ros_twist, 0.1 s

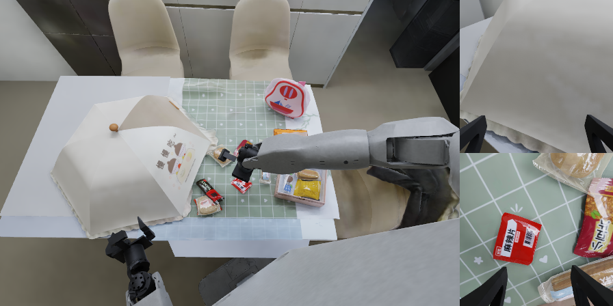R 433 -199 106, 15 -2 -99, 54 -84 10, 57. L 449 260 170, 94 2 -34, 2 -100 0, 89. Base. Head -32 64. Camera 181 20 964, 37 -23 -90, -53 -85 0

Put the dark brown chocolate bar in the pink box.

right_twist: {linear: {x: -0.076, y: 0.136, z: -0.097}, angular: {x: 0.14, y: 0.33, z: -0.37}}
right_gripper: {position: 0.058}
left_twist: {linear: {x: 0.000, y: 0.000, z: 0.000}, angular: {x: 0.00, y: 0.00, z: 0.00}}
left_gripper: {position: 0.089}
cmd_vel: {linear: {x: 0.000, y: 0.000}, angular: {z: 0.00}}
head: {pan: 0.00, tilt: 0.00}
